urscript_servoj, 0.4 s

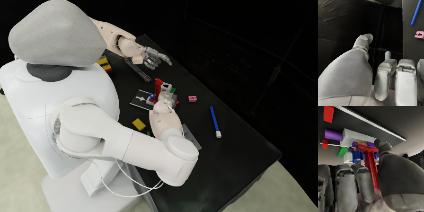R joints 71 -48 -17 102 -110 -15 -22, 417 -32 57, 17 38 -91, -92 -28 -28, 58, tips -54 -63 201, -50 -132 201, -22 -78 97, -3 -80 91, 16 -85 80. L joints 90 -50 -14 103 18 -30 -7, 521 46 226, 32 -94 -11, 45 25 -86, 52, tips -49 67 198, -48 130 199, -25 78 97, -3 80 93, 15 86 83. Camera -18 -594 950, 36 49 -79, 80 -61 -1
servoj([1.2400, -0.8383, -0.2902, 1.7888, -1.9155, -0.2557, -0.3801]) # right
rq_move(101) # right
set_thumb([-0.054, -0.063, 0.201]) # right
set_index([-0.050, -0.132, 0.201]) # right
set_middle([-0.022, -0.078, 0.097]) # right
set_ring([-0.003, -0.080, 0.091]) # right
set_little([0.016, -0.085, 0.080]) # right
servoj([1.5664, -0.8676, -0.2414, 1.7919, 0.3095, -0.5317, -0.1309]) # left
rq_move(120) # left
set_thumb([-0.049, 0.067, 0.198]) # left
set_index([-0.048, 0.130, 0.199]) # left
set_middle([-0.025, 0.078, 0.097]) # left
set_ring([-0.003, 0.080, 0.093]) # left
set_little([0.015, 0.086, 0.083]) # left

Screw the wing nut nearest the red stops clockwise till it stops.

servoj([1.2433, -0.8478, -0.2871, 1.7636, -1.9044, -0.2647, -0.3416]) # right
rq_move(93) # right
set_thumb([-0.054, -0.064, 0.201]) # right
set_index([-0.049, -0.131, 0.201]) # right
rq_move(116) # left
set_thumb([-0.049, 0.068, 0.198]) # left
